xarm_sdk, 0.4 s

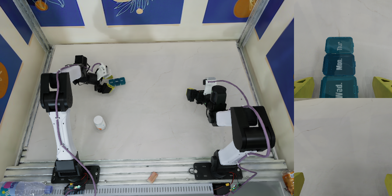R 381 -271 68, 87 20 -46, 13 -98 -17, 93. L 462 175 30, 15 -81 -56, -98 -19 2, 66. Camera -178 -11 956, 50 0 -86, -2 -100 -2
right.set_servo_cartesian([380.6, -270.6, 67.9, -159.2, -60.7, -10.7])
right.set_gripper_position(850)
left.set_servo_cartesian([461.7, 175.5, 30.5, 177.7, -55.9, -77.1])
left.set_gripper_position(602)

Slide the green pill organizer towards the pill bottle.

right.set_servo_cartesian([380.7, -270.6, 68.0, -159.2, -60.8, -10.7])
left.set_servo_cartesian([464.1, 176.9, 26.7, 178.5, -55.2, -77.1])
left.set_gripper_position(596)
